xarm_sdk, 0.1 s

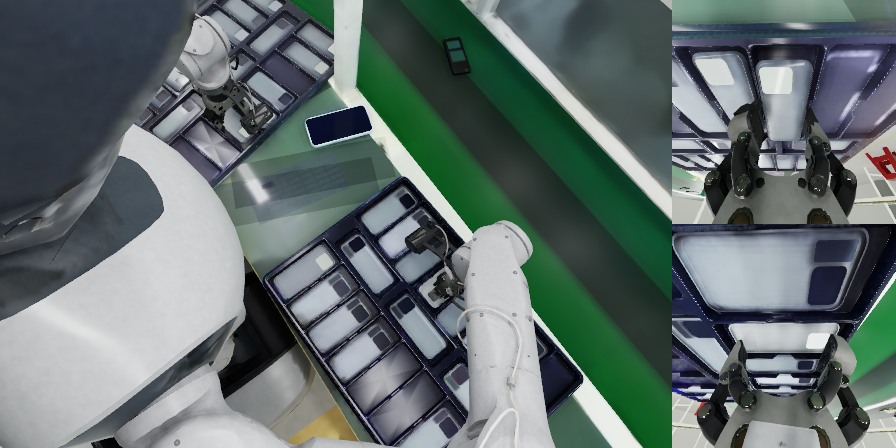R 434 -233 41, 0 0 -100, 100 6 0, 104. L 238 374 30, 0 1 -100, -96 -26 0, 52. Camera 157 -210 889, 16 25 -96, 83 -56 0
right.set_servo_cartesian([434.1, -233.1, 41.2, 179.8, 0.2, 93.2])
right.set_gripper_position(736)
left.set_servo_cartesian([238.4, 374.1, 29.9, -179.9, 0.3, -74.7])
left.set_gripper_position(364)

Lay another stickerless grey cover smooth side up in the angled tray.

right.set_servo_cartesian([434.5, -230.9, 37.4, 179.8, 0.2, 93.2])
right.set_gripper_position(796)
left.set_servo_cartesian([236.4, 373.8, 25.9, -179.9, 0.3, -74.6])
left.set_gripper_position(453)
